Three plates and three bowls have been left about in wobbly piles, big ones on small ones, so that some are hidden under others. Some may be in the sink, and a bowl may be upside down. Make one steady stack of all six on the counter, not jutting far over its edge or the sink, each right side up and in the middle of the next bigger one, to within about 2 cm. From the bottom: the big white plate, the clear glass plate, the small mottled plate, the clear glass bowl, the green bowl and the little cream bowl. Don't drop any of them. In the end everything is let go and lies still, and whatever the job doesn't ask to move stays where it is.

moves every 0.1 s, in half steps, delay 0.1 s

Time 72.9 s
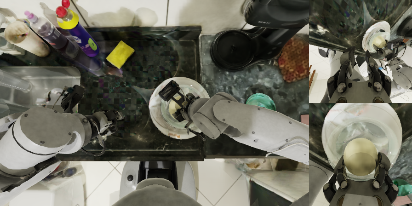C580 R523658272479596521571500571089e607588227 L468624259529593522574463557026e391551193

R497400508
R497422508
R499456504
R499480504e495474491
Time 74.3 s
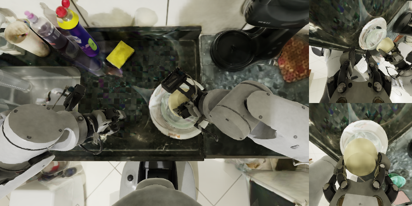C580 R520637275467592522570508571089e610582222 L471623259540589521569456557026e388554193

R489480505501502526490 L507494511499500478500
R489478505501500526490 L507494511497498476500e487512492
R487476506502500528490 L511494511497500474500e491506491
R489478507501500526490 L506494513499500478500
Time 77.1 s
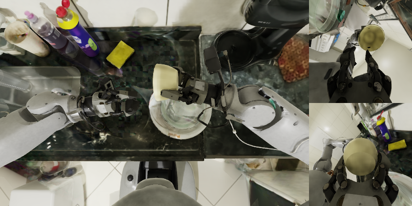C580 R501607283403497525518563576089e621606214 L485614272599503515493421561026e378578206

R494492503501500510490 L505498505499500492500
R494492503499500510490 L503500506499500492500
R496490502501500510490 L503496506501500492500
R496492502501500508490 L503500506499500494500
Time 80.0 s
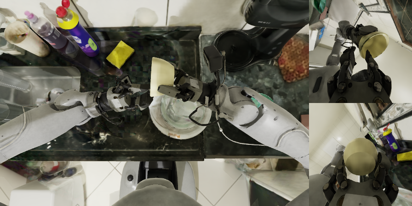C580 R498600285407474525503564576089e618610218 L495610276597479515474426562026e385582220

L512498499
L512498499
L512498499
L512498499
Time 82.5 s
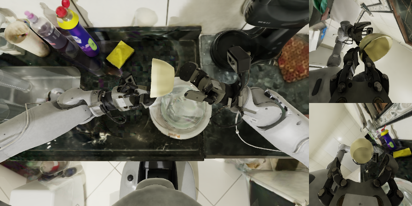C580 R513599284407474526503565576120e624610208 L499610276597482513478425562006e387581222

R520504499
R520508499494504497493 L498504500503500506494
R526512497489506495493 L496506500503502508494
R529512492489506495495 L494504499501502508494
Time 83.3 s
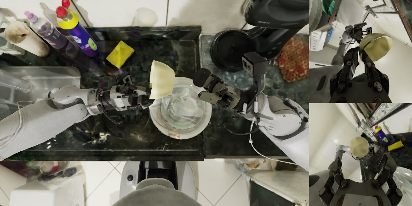C580 R522602282407482533511572569114e628609198 L498611276599489511485422561006e387578220

R528514495489506493492 L492506501503502512494
R527514493489506493495 L492504503503502512494
R527514493489506495500 L492504501503502512494
R527514493489506495500 L492504501503502512494
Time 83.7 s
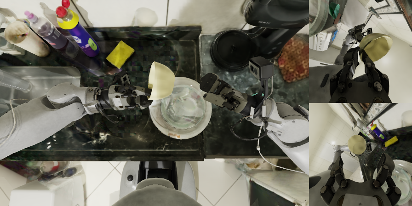C580 R527605281408489538517576562106e630609191 L497612275600496509491420559006e387576219

R525512493491506495500 L492504501503502510494
R525512493491506495492 L492504503503502510494
R527512493489506493492 L492506501503502512494
R527512493489508493500 L492506501504502514494
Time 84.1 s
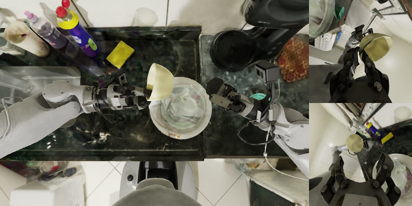C580 R533608279410496543523581555101e631609184 L495613275600503507499418557006e387574217

R527510493491508495500 L492506501504502514494
R527512491489506495500 L492504503503502512494
R525512493489506495500 L492504501503502512494
R526510495491506495493 L492506501503502512494
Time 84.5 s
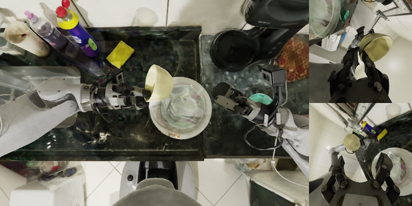C580 R538611278412504547528584547099e632609178 L494615275599511505507417555006e387572216

R525512493491506495493 L492506501503502512494
R527512493491506495495 L492506501504502514494
R527512493489506493500 L492506501504502514494
R527512493489508493500 L492504503503502512494
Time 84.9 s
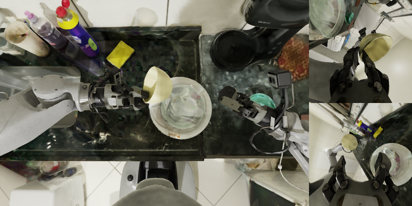C580 R543614276414511550534586539092e632609173 L493616274598519504514416553006e387570215

R525510493491506495500 L492506503503502512494
R525512493491506495493 L492506501503502512494
R528512495489508495493 L492506501503502512494
R527512493489506495495 L490506503503502512494
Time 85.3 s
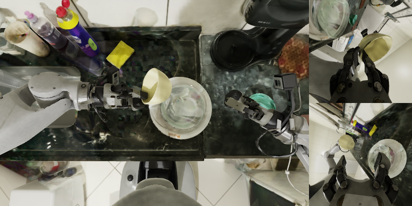C580 R548616275417518553539587531087e631610169 L491617274596526502522416551006e388568214

R525512491491506493500 L490506503504502514494
R527512493491508493500 L492504501504502514494
R525510493491506495500 L492504501503502512494
R525512493489506495493 L492504503503502512494
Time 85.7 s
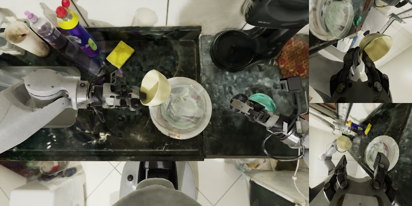C580 R553619273420526555544587523085e631610164 L490618274594534501529417548006e389566213

R528512495489506495493 L490506501503502512494
R528512495491506495495 L490504501503502512494
R530512494489508495500 L490506501504502514494
R530514494489508493500 L492504501504502514494
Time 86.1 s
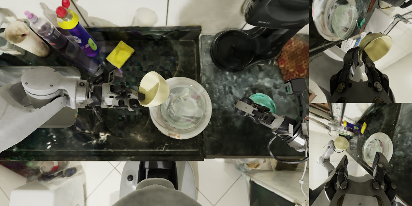C580 R558621271423532555547587515078e630610162 L489619273592540500535419546006e390564213

R528510495491506493500 L492504501503502512494
R528510495491506495492 L490504503505502511494
R530512494491508495492 L490506503503502512494
R530514494489508493500 L490506501503502512494
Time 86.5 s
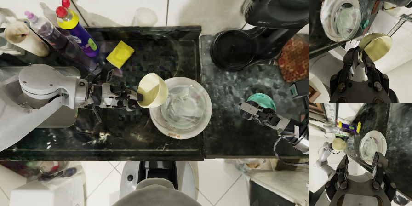C580 R563624270428540556551586505073e630611159 L487620273588548499544421542006e391562212

R530514494489506493500 L490506501504502514494
R530512494491506495500 L490504501504500514494
R528512495491508495500 L492504503503500512494
R528514495489508493493 L492506501503502512494
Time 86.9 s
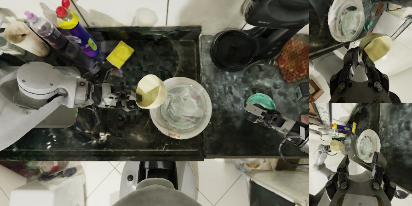C580 R569626268432547556555583497070e629611158 L486622273584555499550423540006e393559211

R528514495489506493493 L490506501503502512494
R530514494489506495495 L490504501503502512494
R530516494489508495500e499488492 L490504501504502514494
R530516494489508493500e499488492 L490504503504502514494
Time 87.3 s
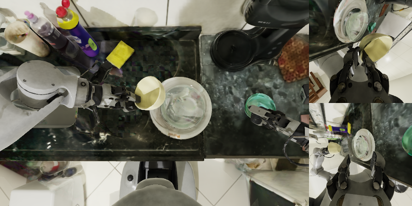C580 R574629267436554555558581488063e629610157 L485623272579561499557427537006e394557211

R527516493489506493500 L490504503503502512494
R528514495489506495493 L488504503503500512494
R530514494489508495493 L488504501503500512494
R529514492489508493495 L490504501506502513494
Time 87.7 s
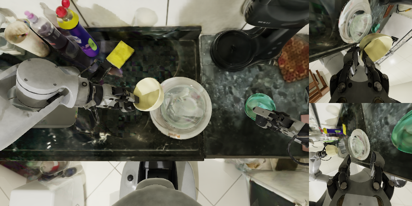C580 R578631265440560553560577480060e629609156 L483624272575566499562430535006e396555210

R529514492489506493500 L490506501504502514494
R530514494489506493500 L490506501504502514494
R526514495491506495500 L490504501503502512494
R523514493491506495493 L490504501503500512494
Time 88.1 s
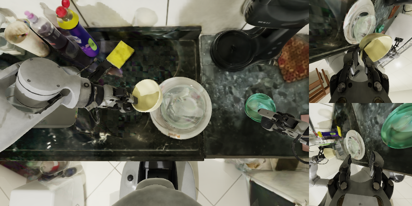C580 R584634264446567551563572471056e629608156 L482625272569572499569434531006e398553209

R527516493489506493493 L488504503503500512494
R529514492489506493495 L490506501504502514494
R528514495489508495500 L490506501504502514494
R528514495489508495500 L490504503505502511494
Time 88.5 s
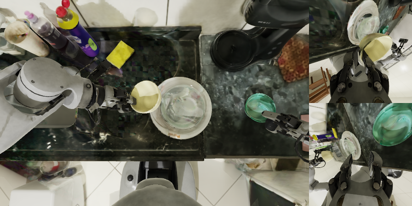C580 R590637262451573548564567463049e629607156 L481626272563578500575440528006e400551209

R525514493489506495500 L490502501503502512494
R525514493489506495493 L488504501503500512494
R525514493489506493493 L488504501503500512494
R527514493489506493495 L488506501504502514494
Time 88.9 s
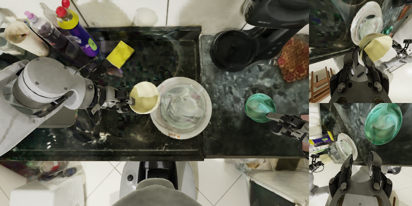C580 R595639260456578544564561455045e629606156 L479627271557582501579444525006e402549208

R527514493489506493500 L490506501504502514494
R528516495487506494500e501480506 L490504501504502514494
R524514495489506495500e501478506 L490504501505502511494
R523518493487506496493 L490504501505500511494
